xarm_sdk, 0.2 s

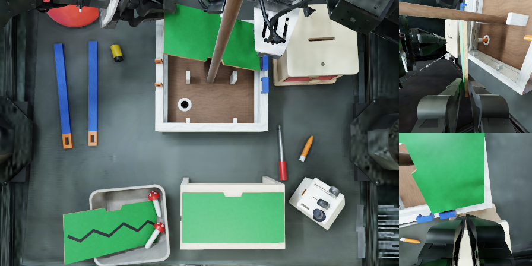R 203 -131 178, 1 0 -100, 98 -18 1, 0. L 232 44 192, 12 -88 -46, -7 46 -89, 5. Camera -2 3 701, 3 -3 -100, 0 -100 3
right.set_servo_cartesian([202.6, -130.9, 177.6, 179.3, 0.2, 79.6])
right.set_gripper_position(0)
left.set_servo_cartesian([232.2, 43.5, 191.6, -117.6, -0.4, -172.2])
left.set_gripper_position(68)

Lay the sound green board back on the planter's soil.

right.set_servo_cartesian([202.6, -131.0, 177.6, 179.3, 0.1, 79.5])
left.set_servo_cartesian([227.9, 45.2, 179.4, -118.2, -0.4, -172.2])
left.set_gripper_position(0)
